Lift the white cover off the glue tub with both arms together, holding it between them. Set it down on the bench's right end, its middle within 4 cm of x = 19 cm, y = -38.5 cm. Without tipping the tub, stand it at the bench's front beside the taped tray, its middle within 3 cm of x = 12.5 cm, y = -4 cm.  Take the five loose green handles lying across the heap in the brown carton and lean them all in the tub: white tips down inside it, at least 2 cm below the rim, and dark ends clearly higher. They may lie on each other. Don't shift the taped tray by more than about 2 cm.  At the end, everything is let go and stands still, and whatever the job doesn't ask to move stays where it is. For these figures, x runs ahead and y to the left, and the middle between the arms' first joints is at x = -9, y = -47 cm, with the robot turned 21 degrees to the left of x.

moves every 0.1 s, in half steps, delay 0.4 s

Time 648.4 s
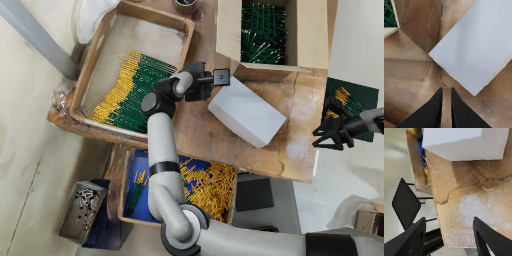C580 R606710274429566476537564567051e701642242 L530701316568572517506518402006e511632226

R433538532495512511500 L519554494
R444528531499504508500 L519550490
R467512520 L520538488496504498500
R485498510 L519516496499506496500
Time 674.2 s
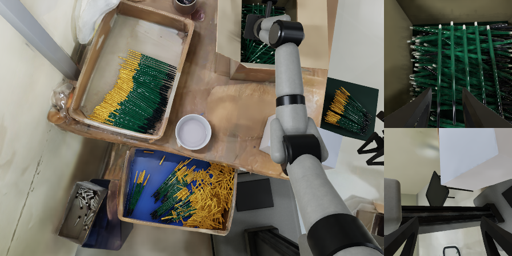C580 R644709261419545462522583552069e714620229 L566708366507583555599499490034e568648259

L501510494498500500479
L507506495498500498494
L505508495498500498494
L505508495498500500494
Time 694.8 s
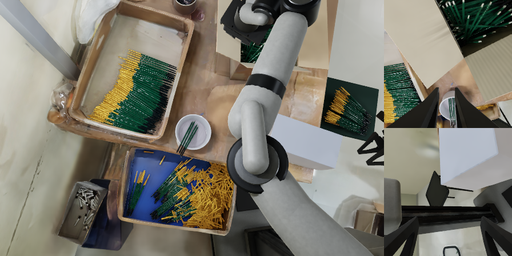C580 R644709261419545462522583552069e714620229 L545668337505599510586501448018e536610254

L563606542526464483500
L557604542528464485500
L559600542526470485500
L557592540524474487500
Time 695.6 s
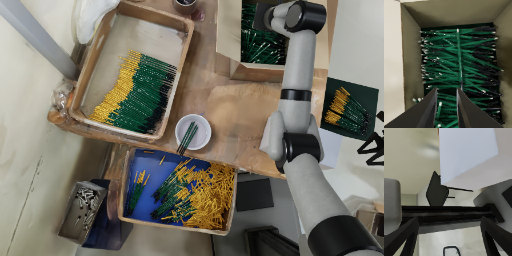C580 R644709261419545462522583552069e714620229 L568692364503586552599502490021e566646260

L499482508
L500492502
hold
hold
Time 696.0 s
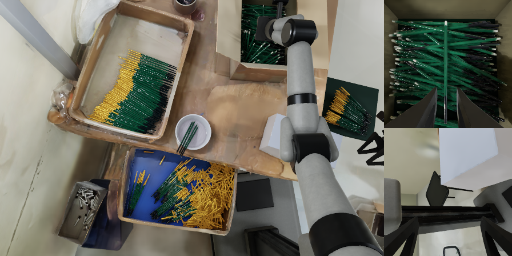C580 R644709261419545462522583552069e714620229 L573706365504585553600499494021e573647260

hold
hold
L499520494
L498540488500502500500
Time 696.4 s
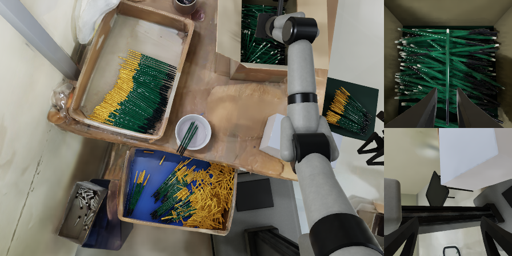C580 R644709261419545462522583552069e714620229 L573704366504584554600499495021e573647260

L500542488
L500544486
L499532494
L504524501
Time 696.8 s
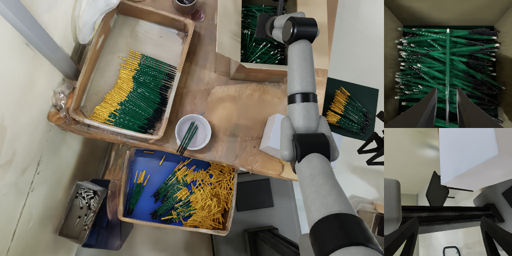C580 R644709261419545462522583552069e714620229 L573704366504584554600499495021e573647260

L504514501500502498478
L500508498500500500478
L500506498500500500490
L502506498
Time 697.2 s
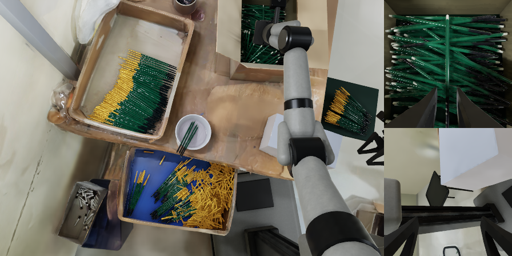C580 R644709261419545462522583552069e714620229 L573711364504584555600499494021e573651258

L502504500
hold
L498482500
L498462498
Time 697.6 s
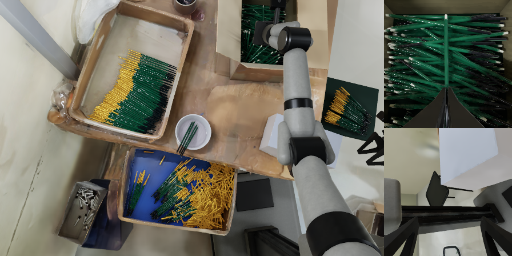C580 R644709261419545462522583552069e714620229 L573711365504583555600499493002e573650259

L502448498
L504450499
L504476497
L505498495
L504504497
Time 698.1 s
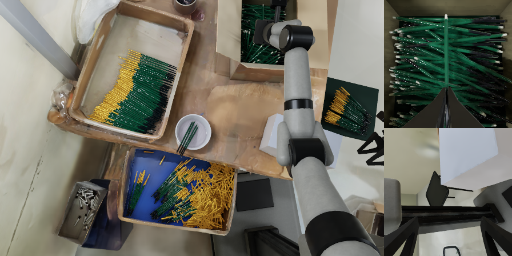C580 R644709261419545462522583552069e714620229 L572707364503583555600500494002e573652258

L507506495
L506502499
L506502499
L504498499
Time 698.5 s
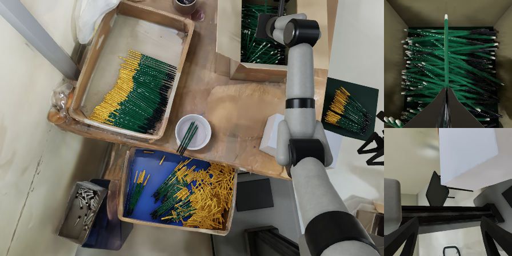C580 R644709261419545462522583552069e714620229 L572702365503583556600501494002e572652258

hold
hold
hold
hold
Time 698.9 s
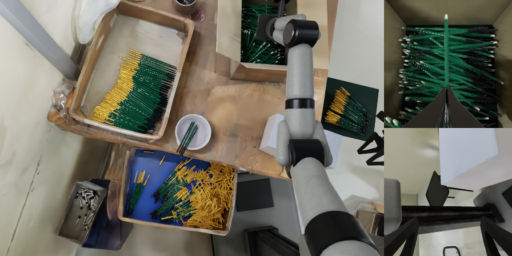C580 R644709261419545462522583552069e714620229 L572702364504583555600500494002e572652258

L498476498
L495452493
L485422478506514499498
L473410460510526497498
L449414443510530499498
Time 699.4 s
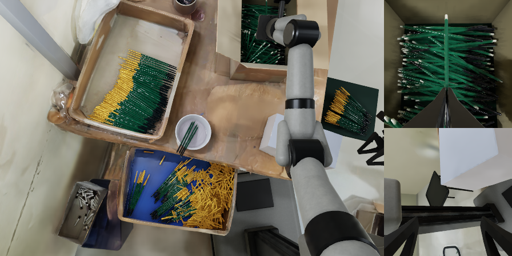C580 R644709261419545462522583552069e714620229 L573702364504584555600499494002e571653257

L440424436508530501498
L434430431508530503498
L432426431510528501498
L419448427508520503498
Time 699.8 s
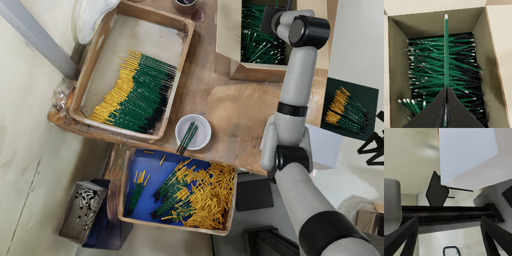C580 R644709261419545462522583552069e714620229 L573686360512580558598498482002e564656254

L409462424506514503498
L399492423500506502498
L401508423
L405512425
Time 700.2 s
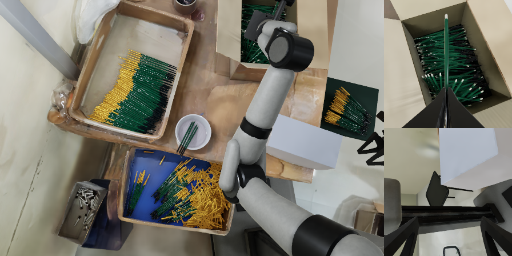C580 R644709261419545462522583552069e714620229 L561669345528576559591498459002e537656243

L409514426498502504498e439488410
L409516426e445482408
L401512425497498506498
L411524420493500505498
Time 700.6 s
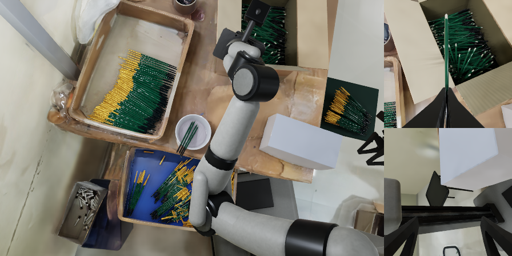C580 R644709261419545462522583552069e714620229 L542666329531575558589498455002e521655228

L424536416491502505498
L439556412485502508498
L453570409478502511498
L477586412472504513498
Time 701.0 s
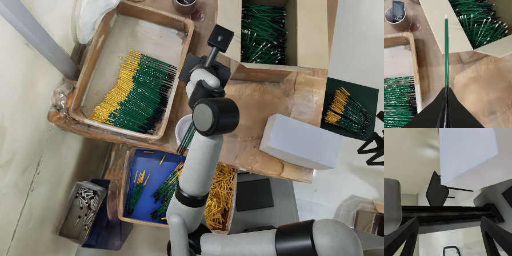C580 R644709261419545462522583552069e714620229 L524666316529576558590499456002e511653212

L487592416472502515498
L502594420470502516498
L510596425467502518498e491478473
L509594427467502520498e488474484
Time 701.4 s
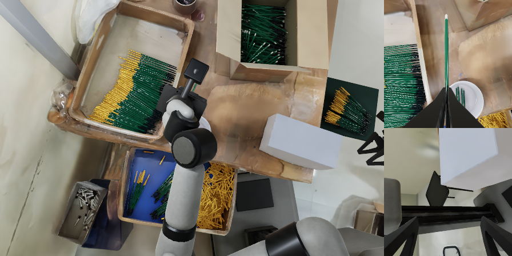C580 R644709261419545462522583552069e714620229 L511677297526584548589498455002e509652194

L510596425467502518498
L509594443470500516498
L507588465473500519498
L498556498486500514498
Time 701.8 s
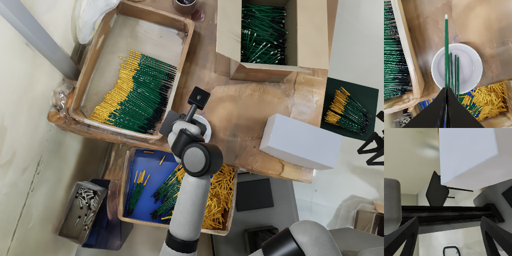C580 R644709261419545462522583552069e714620229 L511695281516594529589499454002e508650187

L482524528500500512498e493486537
L484506528505498507498e495488522
L496498514
L495494511
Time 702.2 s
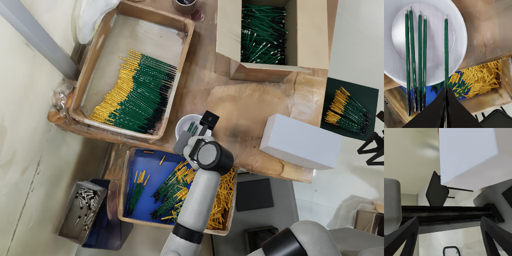C580 R644709261419545462522583552069e714620229 L517717268509599504588494453002e506648189

L495496509
L495496507
L495496507
L497498508
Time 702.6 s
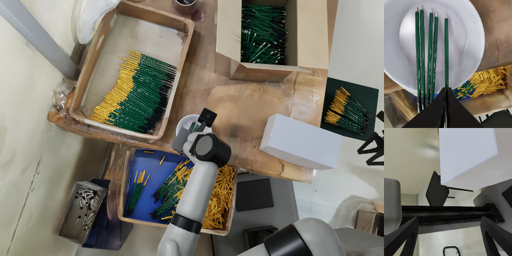C580 R644709261419545462522583552069e714620229 L516720270506600504589497454002e505646194

L498500504
hold
hold
hold
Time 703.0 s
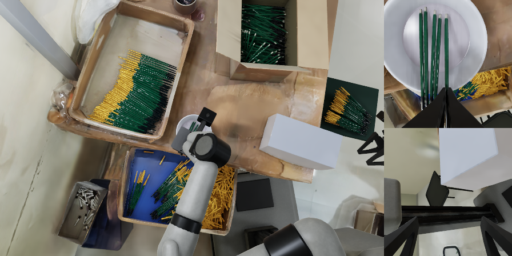C580 R644709261419545462522583552069e714620229 L515719271505600505589498454002e505646194

L500500500500500500514
L500500500500500500513
L500500500500500500510
hold
hold
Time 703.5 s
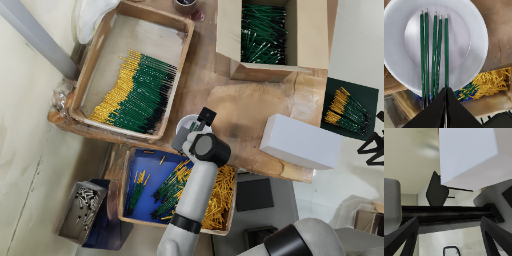C580 R644709261419545462522583552069e714620229 L515719271505600505589498454003e505646194

hold
L500478500
L500456500
L497428506498502500528
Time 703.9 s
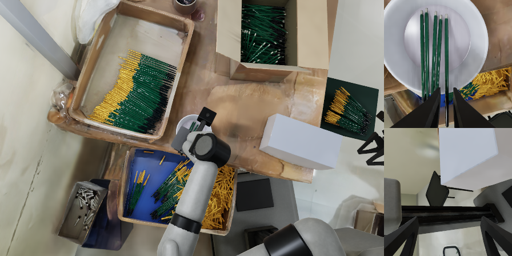C580 R644709261419545462522583552069e714620229 L515719271505600505589498454014e505646194

L497416508496502499528
L491428509498500500534
L493440511500500500520
L500472500496500499511e493466511
L504490497e495476507
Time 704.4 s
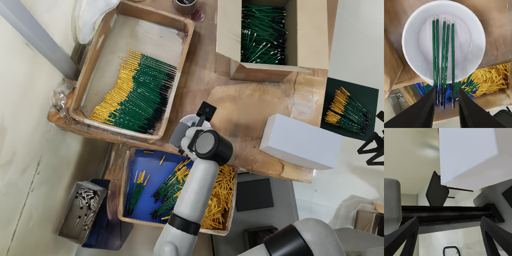C580 R644709261419545462522583552069e714620229 L513709273505600507589499454032e503642194

L498494502
hold
hold
hold
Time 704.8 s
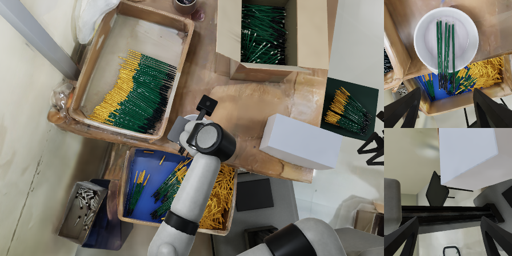C580 R644709261419545462522583552069e714620229 L513700274505600506588498453059e502635196

hold
hold
hold
hold
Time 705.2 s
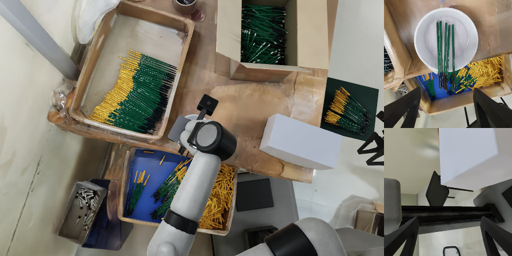C580 R644709261419545462522583552069e714620229 L513699274505600505588498453059e501634197

hold
hold
hold
hold
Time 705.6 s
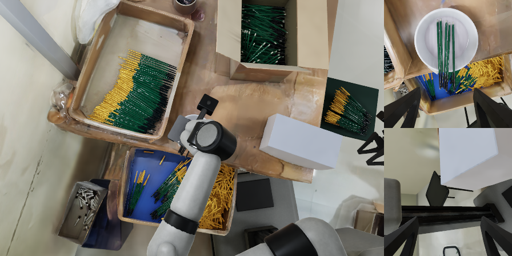C580 R644709261419545462522583552069e714620229 L513699275505600506588498453059e501634197

hold
hold
hold
hold
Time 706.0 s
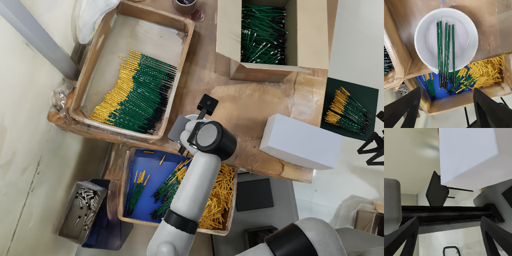C580 R644709261419545462522583552069e714620229 L513699275505600505588498453059e501634197

hold
hold
hold
hold
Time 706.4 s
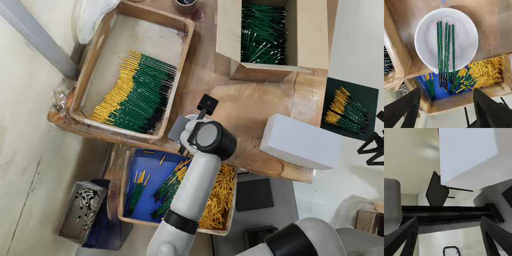C580 R644709261419545462522583552069e714620229 L513699275505600505588498453059e501634197

done
